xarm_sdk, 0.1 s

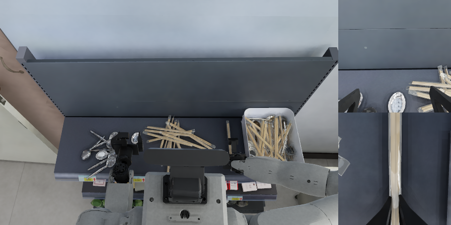R 383 -241 21, 37 -5 -93, 2 -100 6, 9. L 455 232 151, 95 -2 -32, -2 -100 2, 89. Camera -48 19 1330, 46 3 -89, 2 -100 -2
right.set_servo_cartesian([382.6, -240.9, 21.4, 176.3, -21.6, 2.5])
right.set_gripper_position(82)
left.set_servo_cartesian([455.4, 232.2, 150.9, 175.8, -71.2, 3.0])
left.set_gripper_position(842)

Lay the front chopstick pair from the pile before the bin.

right.set_servo_cartesian([381.7, -242.9, 20.3, 175.3, -21.7, 2.3])
right.set_gripper_position(0)
